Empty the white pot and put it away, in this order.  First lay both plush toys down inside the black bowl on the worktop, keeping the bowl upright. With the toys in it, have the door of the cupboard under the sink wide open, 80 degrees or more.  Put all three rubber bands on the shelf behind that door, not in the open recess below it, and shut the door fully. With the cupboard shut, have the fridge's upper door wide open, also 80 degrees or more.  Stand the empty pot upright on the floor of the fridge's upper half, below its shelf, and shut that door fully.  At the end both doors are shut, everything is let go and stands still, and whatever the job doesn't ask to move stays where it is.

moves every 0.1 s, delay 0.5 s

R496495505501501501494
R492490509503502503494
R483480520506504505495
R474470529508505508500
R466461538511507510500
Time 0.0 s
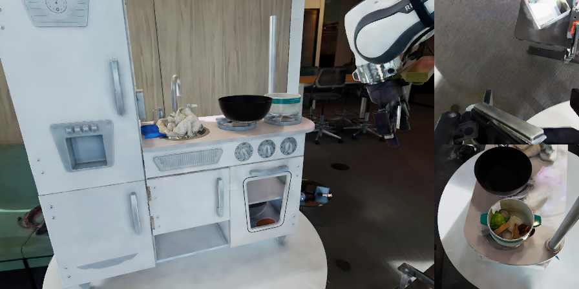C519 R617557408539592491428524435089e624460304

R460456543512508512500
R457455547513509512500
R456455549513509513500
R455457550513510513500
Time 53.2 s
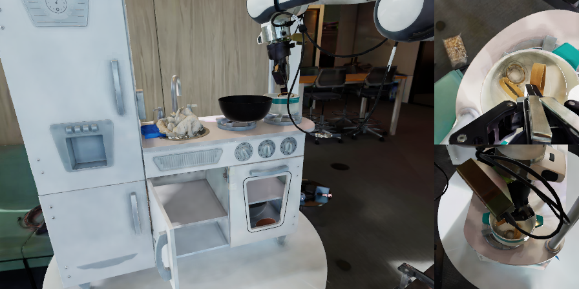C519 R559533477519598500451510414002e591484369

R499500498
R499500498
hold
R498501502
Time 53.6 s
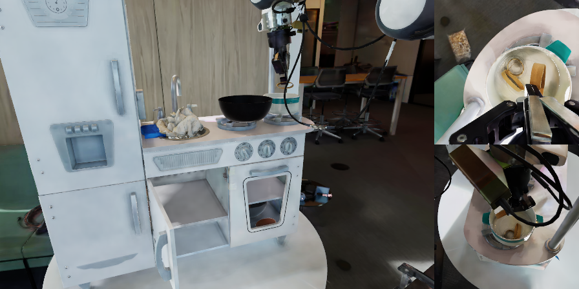C519 R558525477518598503451512414002e591483368

R498501503
R499500502
hold
hold
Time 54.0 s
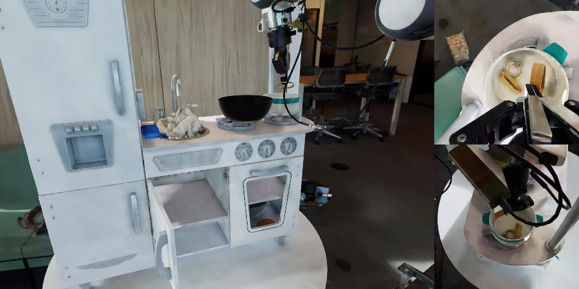C519 R558525476519598502450511414002e591484369

hold
hold
hold
hold
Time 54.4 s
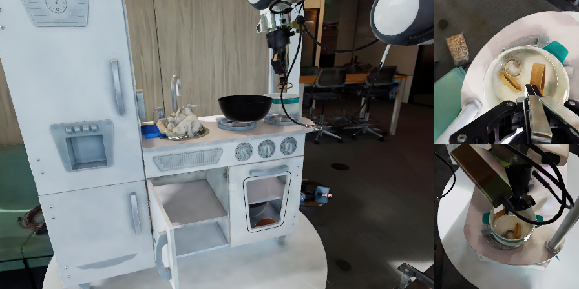C519 R557526477519598501450511414002e590485370

R499501494501502501498
R497501489501505501498
R493501478503510503498
R488500468505514505498
R482500451507519507498
R479500435508524509498
R477501422509528511498
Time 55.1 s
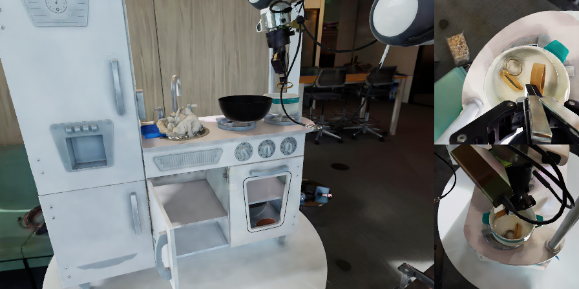C519 R558526477519598501449511415002e590484369

R478504413510531512498
R479507409510532512498
R482509409511532512498
R482513412512531512498
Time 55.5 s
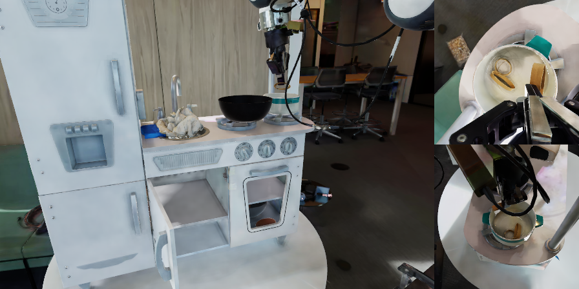C519 R553525471517599504437513424002e592478362

R482516415513530511498
R478523421514526512498
R475529426515522512498
R471540436516515512498
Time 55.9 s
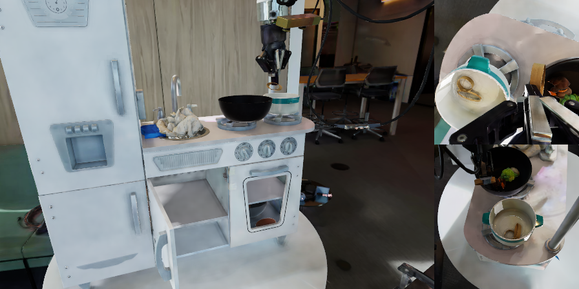C519 R544523452508599509415512448002e600466344

R468547445517509511498
R466555458518501510498
R464559467518495509498
R463562476517490508498
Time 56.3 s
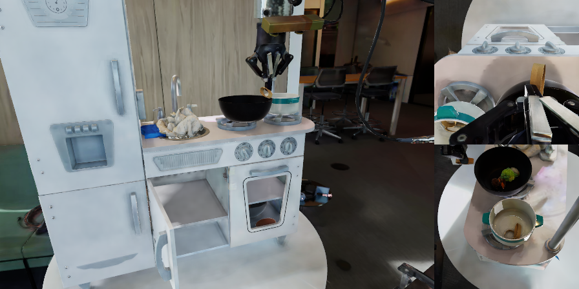C519 R534526430502598519403506477002e610460326

R462563481517487508498
R462561485515486507498
R463560487513486506498
R466553489511488505498
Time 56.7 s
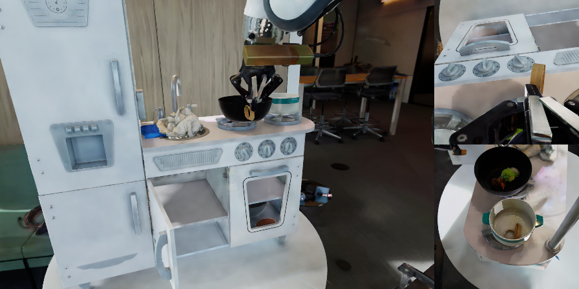C519 R519540416493592538401499485002e614459317

R469547490509489505498
R470542490508489505498
R469538490507489505498
R468537490506489505498
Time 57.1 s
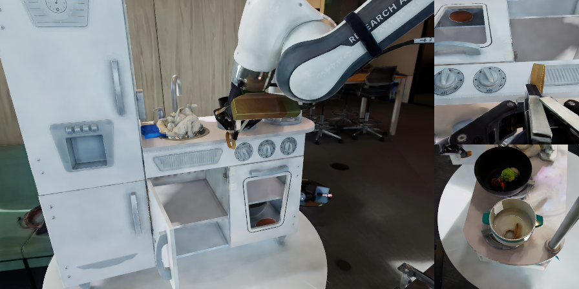C519 R507557413482583552404497472002e609459320

R466537490506489505498
R463542491506489505498
R460547492506488505498
R458553498506489504498
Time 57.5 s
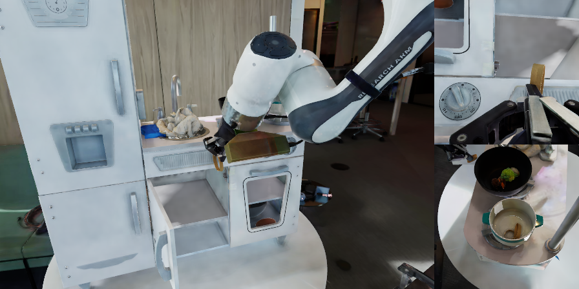C519 R500568412476577559407499463002e603461327

R455557504506490503498
R454559513504492502498
R454559520502494502498
R458556525500495501498
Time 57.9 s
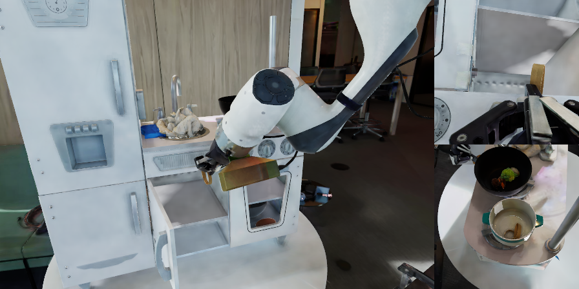C519 R492577412467569564411499454002e595465336

R462553527499496501499
R467546524498497500499
R473540521498497500499
R478533516498497499499
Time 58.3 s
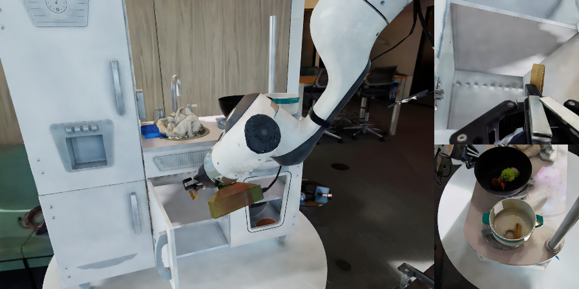C519 R481591417460563566415501448002e585473348

R483527511498496499499
R488519503498496498533
R493513496499495498533
R496509492499495498530
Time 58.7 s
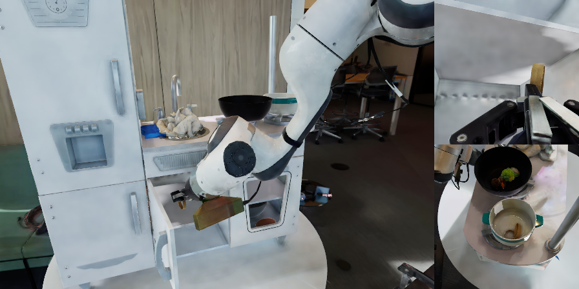C519 R471605428458562567415500447002e575486360

R498507489498495498521
R499506488498495498513
R500506487498495497500
R500506488498495497500
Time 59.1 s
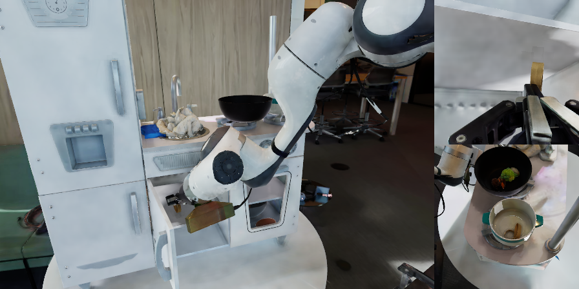C519 R467611433459561567415499448013e572493365

R501505491499497498500
R502503494
R502501497
R502500498
